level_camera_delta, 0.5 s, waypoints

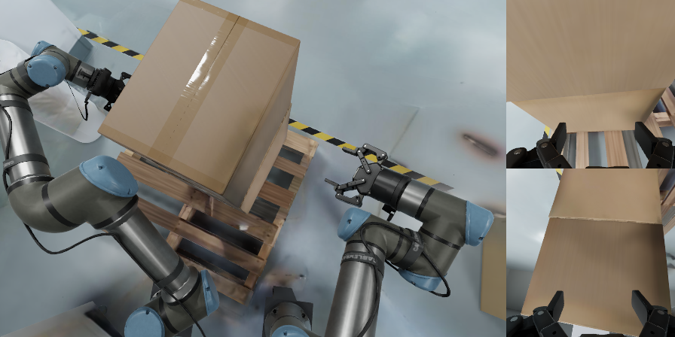R 171 694 166, -72 47 50, -50 14 -85, 88. L -441 877 434, 71 66 -25, -44 13 -89, 88. Camera 1326, -5 97 22, 100 6 0

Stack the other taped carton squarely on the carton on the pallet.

done
